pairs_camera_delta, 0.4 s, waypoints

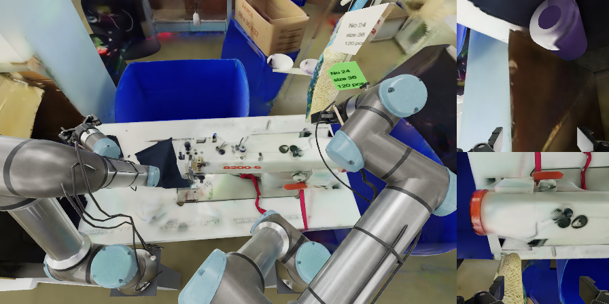R 311 -96 736, -1 2 100, -100 3 -1, 88. L -624 -118 967, -74 -39 55, -66 62 -44, 88. Camera 1459, 2 -52 -86

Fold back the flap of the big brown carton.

L: position x=-31 y=+50 z=-6 rotation rx=+4.8 ry=-5.2 rz=-4.9
